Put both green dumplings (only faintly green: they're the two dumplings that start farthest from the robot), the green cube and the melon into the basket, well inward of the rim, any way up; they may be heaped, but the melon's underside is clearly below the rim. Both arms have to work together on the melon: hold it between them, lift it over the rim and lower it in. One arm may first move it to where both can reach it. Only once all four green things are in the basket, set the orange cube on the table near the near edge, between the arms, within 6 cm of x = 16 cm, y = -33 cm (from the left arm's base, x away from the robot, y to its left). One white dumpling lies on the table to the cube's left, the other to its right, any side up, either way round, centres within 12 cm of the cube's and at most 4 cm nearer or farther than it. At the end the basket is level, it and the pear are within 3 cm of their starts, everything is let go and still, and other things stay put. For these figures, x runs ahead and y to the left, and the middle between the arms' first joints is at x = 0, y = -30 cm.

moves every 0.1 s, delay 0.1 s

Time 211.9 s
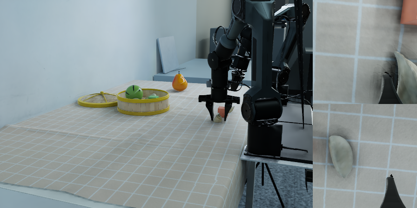C515 R577574603476597506524500597041 L554593553507597523596499474039

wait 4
L499488499
L499476498
L498468497503498500500
L495465496506496499500
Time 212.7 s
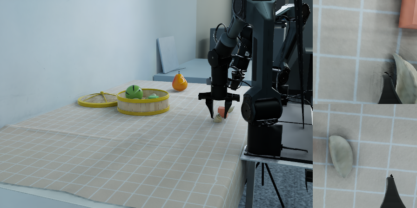C515 R577574603476597506524500597041 L554588553507597524596499473039

L493468497511493499510
L492471498515490498510
L493474498517489498521
L493475499518489498517
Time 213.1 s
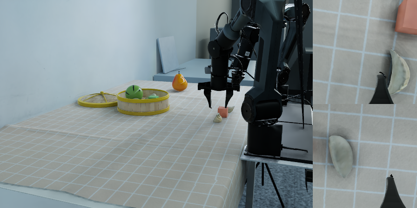C515 R577574603476597506524500597041 L552578553507592538598500483058

L492475501519489498512
L491475501519489498505
L492479501516490499500
L493482500513492499500
